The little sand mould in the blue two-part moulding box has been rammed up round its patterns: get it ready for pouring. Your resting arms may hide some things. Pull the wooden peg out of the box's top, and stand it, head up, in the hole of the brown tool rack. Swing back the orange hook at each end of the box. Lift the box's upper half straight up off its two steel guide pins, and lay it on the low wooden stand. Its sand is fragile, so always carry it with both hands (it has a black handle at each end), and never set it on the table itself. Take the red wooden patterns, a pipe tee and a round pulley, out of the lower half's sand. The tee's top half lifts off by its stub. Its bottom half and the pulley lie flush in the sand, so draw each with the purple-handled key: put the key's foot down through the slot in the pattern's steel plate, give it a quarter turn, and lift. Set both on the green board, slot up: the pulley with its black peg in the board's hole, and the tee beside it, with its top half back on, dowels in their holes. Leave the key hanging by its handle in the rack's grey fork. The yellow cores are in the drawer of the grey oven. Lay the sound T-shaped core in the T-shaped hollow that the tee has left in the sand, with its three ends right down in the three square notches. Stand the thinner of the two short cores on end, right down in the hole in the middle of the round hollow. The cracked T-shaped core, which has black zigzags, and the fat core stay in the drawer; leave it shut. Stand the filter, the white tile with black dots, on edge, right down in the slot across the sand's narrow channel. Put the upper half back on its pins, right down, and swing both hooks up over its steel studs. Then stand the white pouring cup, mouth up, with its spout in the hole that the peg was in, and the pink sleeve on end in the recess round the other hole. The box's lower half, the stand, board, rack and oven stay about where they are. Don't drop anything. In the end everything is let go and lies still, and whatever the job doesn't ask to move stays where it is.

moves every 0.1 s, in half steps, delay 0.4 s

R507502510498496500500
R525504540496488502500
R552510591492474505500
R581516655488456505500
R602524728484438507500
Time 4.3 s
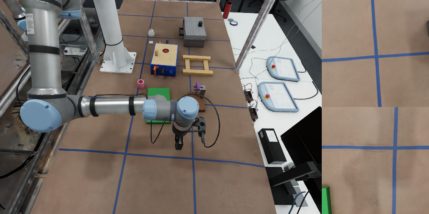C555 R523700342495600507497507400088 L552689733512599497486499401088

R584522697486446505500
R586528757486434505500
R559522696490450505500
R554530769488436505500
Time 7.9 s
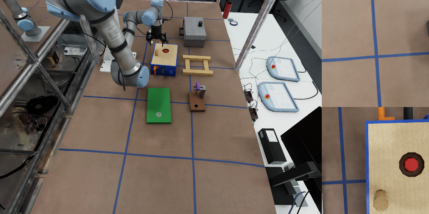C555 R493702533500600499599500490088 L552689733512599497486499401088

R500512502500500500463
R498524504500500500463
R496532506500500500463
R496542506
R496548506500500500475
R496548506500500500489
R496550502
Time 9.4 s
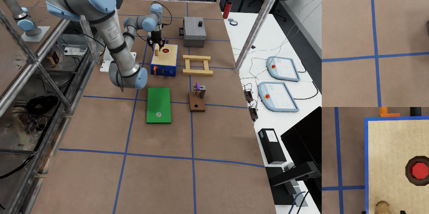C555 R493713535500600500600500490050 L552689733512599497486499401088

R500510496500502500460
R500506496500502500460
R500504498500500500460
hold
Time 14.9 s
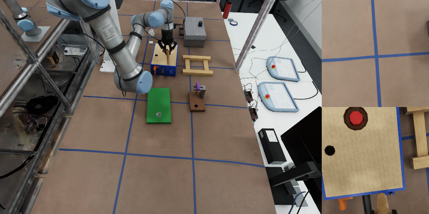C555 R519696496509599486597489479027 L552689733512599497486499401088

R558454296483520491490
R545462335487516493490
R528472384492512495490
R516482435496506498490
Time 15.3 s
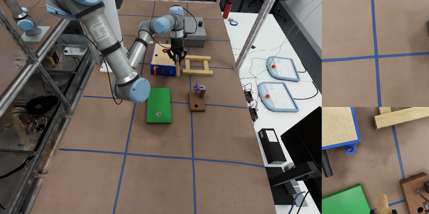C555 R532691468512597477594482471027 L552689733512599497486499401088

R508490467
R505494484
R501496492
R502496496
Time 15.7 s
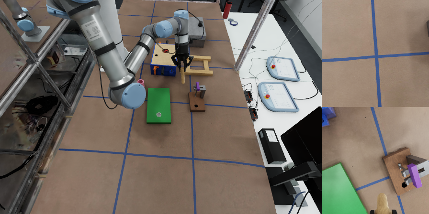C555 R537687449513595471591477466027 L552689733512599497486499401088

hold
hold
hold
hold
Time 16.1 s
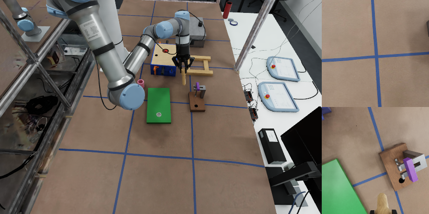C555 R538687447512595471591477465027 L552689733512599497486499401088

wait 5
R508510499
R531534490506504504490
R564568474515508507490
R597602449525514512490
R623628419533516516490
R631640391539518517490
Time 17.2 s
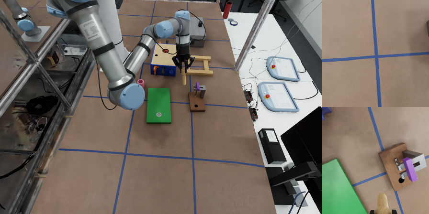C555 R538687447512595471591478466027 L552689733512599497486499401088

R626636371541518517490
R607618366539516513490
R578590384531512510490
R550558416520508507490
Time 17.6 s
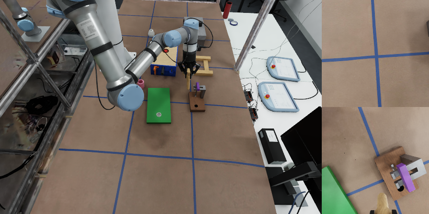C555 R550700442506598481590486459027 L552689733512599497486499401088

R526534446512506503490
R514518467506504502490
R507508480
R503504486
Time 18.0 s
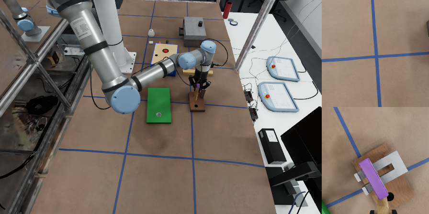C555 R563713428500600496588498452027 L552689733512599497486499401088

R501502490
R499502492
R500502496
R498500498
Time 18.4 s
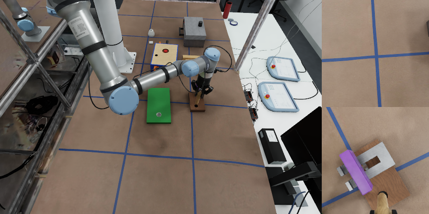C555 R564715425499600499587500451027 L552689733512599497486499401088

hold
hold
hold
hold
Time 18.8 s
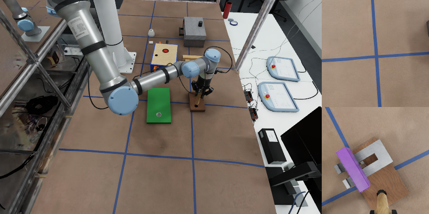C555 R564715424499600499587500450027 L552689733512599497486499401088

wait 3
R500510500
R500518500
R500526500
R500534500
R498536498
R498538498
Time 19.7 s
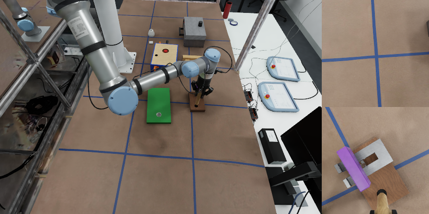C555 R564715424499600499587500451027 L552689733512599497486499401088

R498538498
R500538498
R500532500
R500528500
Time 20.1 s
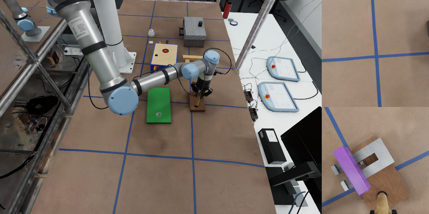C555 R564719424499600499587500451027 L552689733512599497486499401088

R500522500
R500520500
R500514500
R500510500
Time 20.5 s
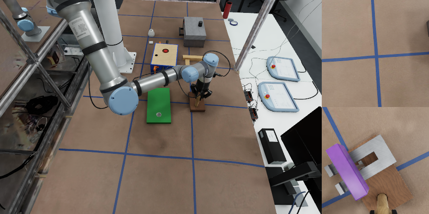C555 R564723424499600498587500451027 L552689733512599497486499401088

R500506500500500502515
R500504500500500502515
R500502500500500502515
R500500502500498500515
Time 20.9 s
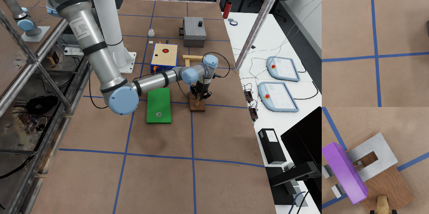C555 R564725424499600498587500451027 L552689733512599497486499401088

R500500502500498500513
hold
hold
hold
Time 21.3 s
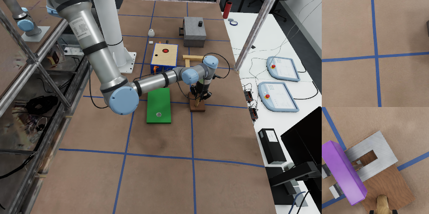C555 R564725423499600498587500450042 L552689733512599497486499401088

hold
hold
hold
hold
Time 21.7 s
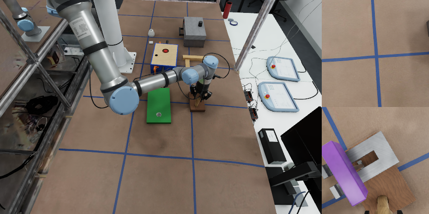C555 R564725424499600498587500451042 L552689733512599497486499401088

R500488500
R500476500
R500464498
R500456498
R500456498
R500454498
R502452498
R502450498
R502448498
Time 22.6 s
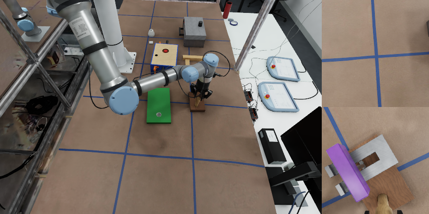C555 R564721424499600498587500451042 L552689733512599497486499401088

R502448498
R502450498
R502450498
R500450500
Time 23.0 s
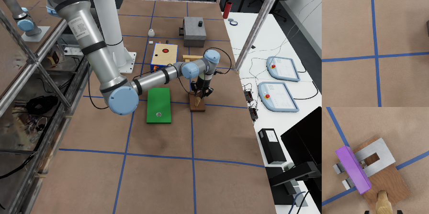C555 R564716424499600498587500451042 L552689733512599497486499401088

R500450500
R500450500
R502448498
R502450498
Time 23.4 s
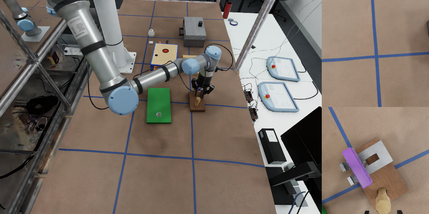C555 R564710424499600498587500451042 L552689733512599497486499401088

R502462498
R502474498
R502484498
R502492500
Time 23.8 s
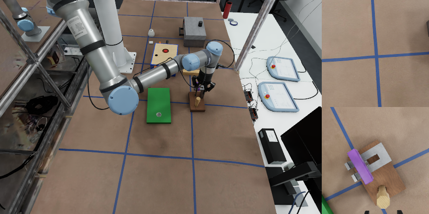C555 R564704424499600498587500451042 L552689733512599497486499401088

R500496500
hold
hold
hold
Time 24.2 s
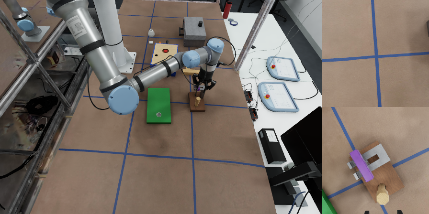C555 R564701424499600498587500451042 L552689733512599497486499401088

hold
R493508515
R468524554498494500500
R430546613494484502500
R382566676492474503500
R329580730492466503500
R353566692494472502500
